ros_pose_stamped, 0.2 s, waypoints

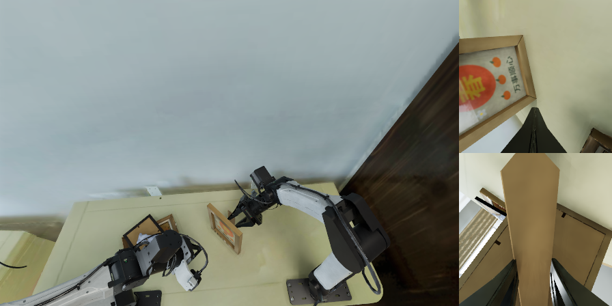R 215 -46 101, -24 79 -56, -63 -57 -53, 35. L 129 81 95, 34 -60 -73, -35 64 -69, 0. Camera -70 -22 822, 64 -3 -77, -7 -100 -1
right_pose: {position: {x: 0.2152, y: -0.0462, z: 0.1011}, orientation: {x: -0.847, y: 0.253, z: 0.259, w: 0.390}}
right_gripper: {position: 0.0350}
left_pose: {position: {x: 0.1294, y: 0.0808, z: 0.0947}, orientation: {x: -0.232, y: 0.900, z: -0.357, w: 0.097}}
left_gripper: {position: 0.0000}

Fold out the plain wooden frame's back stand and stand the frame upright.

right_pose: {position: {x: 0.2211, y: -0.0575, z: 0.0881}, orientation: {x: -0.823, y: 0.253, z: 0.299, w: 0.411}}
right_gripper: {position: 0.0000}
left_pose: {position: {x: 0.1294, y: 0.0809, z: 0.0946}, orientation: {x: -0.232, y: 0.900, z: -0.357, w: 0.097}}
